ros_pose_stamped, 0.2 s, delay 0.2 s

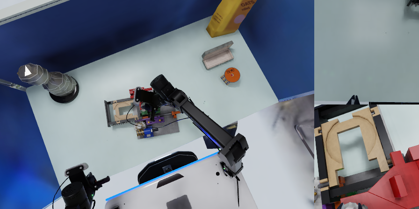R 424 -21 124, 14 65 -74, 86 -45 -23, 13. L 231 273 194, 47 0 -88, -1 -100 0, 0. Camera 284 -35 968, 14 -6 -99, -37 -93 0
right_pose: {position: {x: 0.4235, y: -0.0208, z: 0.1243}, orientation: {x: -0.818, y: -0.450, z: -0.236, w: 0.270}}
right_gripper: {position: 0.0129}
left_pose: {position: {x: 0.2306, y: 0.2729, z: 0.1937}, orientation: {x: 0.971, y: -0.005, z: 0.241, w: 0.001}}
left_gripper: {position: 0.0000}

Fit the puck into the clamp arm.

right_pose: {position: {x: 0.4363, y: -0.0254, z: 0.1213}, orientation: {x: -0.820, y: -0.449, z: -0.239, w: 0.264}}
right_gripper: {position: 0.0000}
left_pose: {position: {x: 0.2303, y: 0.2731, z: 0.1936}, orientation: {x: 0.971, y: -0.004, z: 0.240, w: 0.001}}
